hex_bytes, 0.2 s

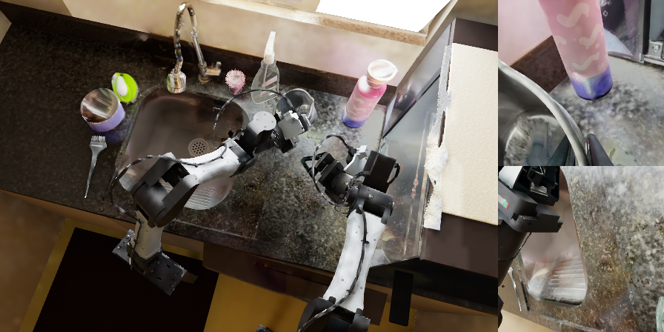R 169 905 299, -49 67 56, 58 73 -36, 97. L 157 965 462, 83 29 47, 43 21 -88, 9. Camera 1118, 0 94 33, 100 0 0

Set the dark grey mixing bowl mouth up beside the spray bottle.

77C84572276388B6640007B77738F97566D3927FFF
